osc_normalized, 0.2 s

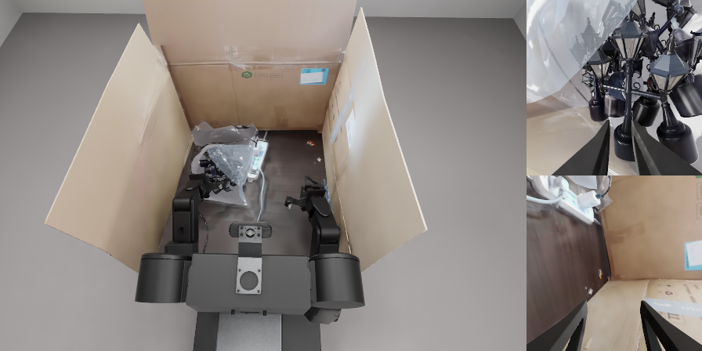R 403 -177 186, 92 24 -30, 34 -16 93, 51. L 480 217 77, 78 -12 -61, -62 -11 -78, 21. Camera -139 -39 1207, 49 2 -87, 2 -100 -1

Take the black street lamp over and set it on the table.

[0.000, 0.000, 0.000, 0.000, 0.000, 0.000, -0.04, 0.027, -0.004, -0.022, 0.000, 0.000, 0.000, 0.56]
